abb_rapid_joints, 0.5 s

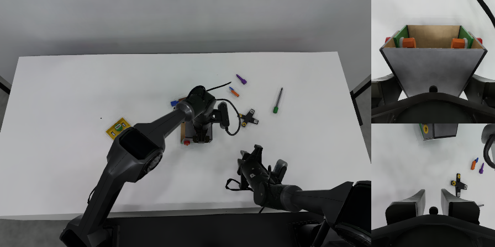R joints 48 99 -22 66 -29 89, 243 -134 109, 65 12 -75, 74 -30 60, 23. L joints -42 141 -109 1 62 50, 360 -2 64, 0 -1 -100, 100 -2 0, 84. Camera 20 38 954, 38 2 -93, -1 -100 -2
T_ROB_R: MoveAbsJ [47.6,99.3,-21.5,66.4,-29.4,88.5], vmax, fine, tool0;
T_ROB_R: g_MoveTo 22.6;
T_ROB_L: MoveAbsJ [-41.5,141.2,-109.0,1.2,62.4,50.2], vmax, fine, tool0;
T_ROB_L: g_MoveTo 83.6;

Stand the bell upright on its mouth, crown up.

T_ROB_R: g_MoveTo 21.9;
T_ROB_L: MoveAbsJ [-42.4,140.9,-109.7,0.0,63.2,75.1], vmax, fine, tool0;
T_ROB_L: g_MoveTo 43.6;
